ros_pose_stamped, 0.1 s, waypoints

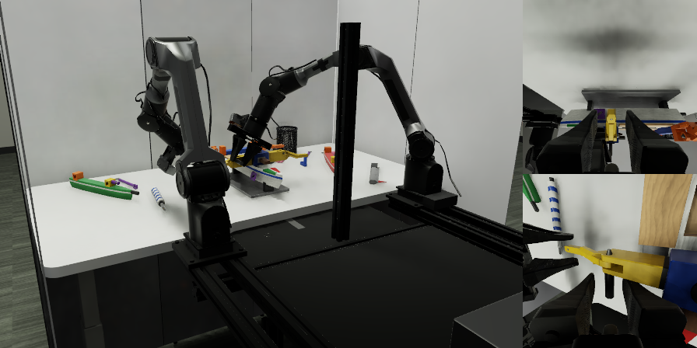R 318 68 109, 2 50 -87, 0 -87 -50, 31. L 342 154 91, 1 -69 -73, 100 1 1, 31. Camera -816 626 453, 84 -46 -29, -49 -87 -1
right_pose: {position: {x: 0.3180, y: 0.0684, z: 0.1090}, orientation: {x: -0.966, y: 0.002, z: -0.010, w: 0.258}}
right_gripper: {position: 0.0305}
left_pose: {position: {x: 0.3423, y: 0.1535, z: 0.0909}, orientation: {x: 0.656, y: 0.658, z: -0.259, w: 0.264}}
left_gripper: {position: 0.0308}

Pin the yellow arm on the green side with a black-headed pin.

right_pose: {position: {x: 0.3143, y: 0.0579, z: 0.1388}, orientation: {x: -0.966, y: 0.002, z: -0.009, w: 0.259}}
right_gripper: {position: 0.0335}
left_pose: {position: {x: 0.3419, y: 0.1564, z: 0.1045}, orientation: {x: 0.658, y: 0.656, z: -0.258, w: 0.263}}
left_gripper: {position: 0.0315}
